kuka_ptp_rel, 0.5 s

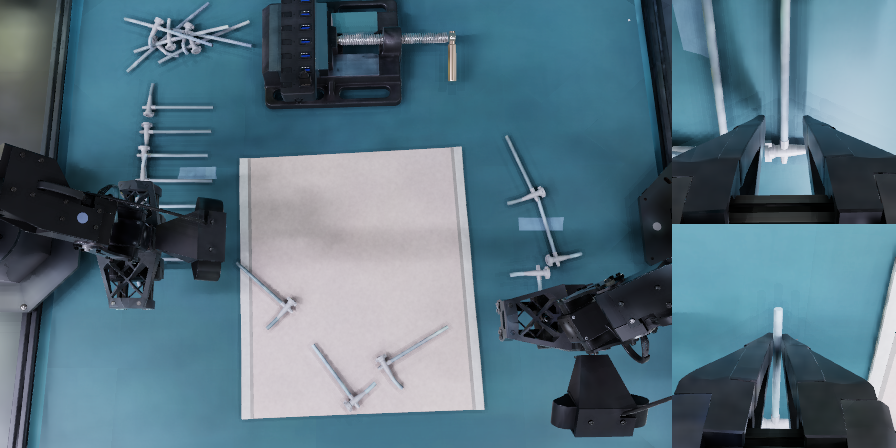R joints 28 -4 45 -1 47 -64, -120 -228 49, -1 3 -100, -2 100 3, 3. L joints -7 -9 58 -1 43 -7, -29 270 20, 0 4 -100, -100 0 0, 20. Camera -159 4 784, 22 3 -97, 0 -100 -3

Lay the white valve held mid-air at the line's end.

R: PTP_REL {A1 -11.98, A2 -16.62, A3 6.80, A4 0.31, A5 -21.89, A6 22.28}
R: GRIP(0.0)
L: PTP_REL {A1 3.20, A2 -23.58, A3 5.54, A4 1.21, A5 -15.73, A6 1.82}
L: GRIP(30.0)
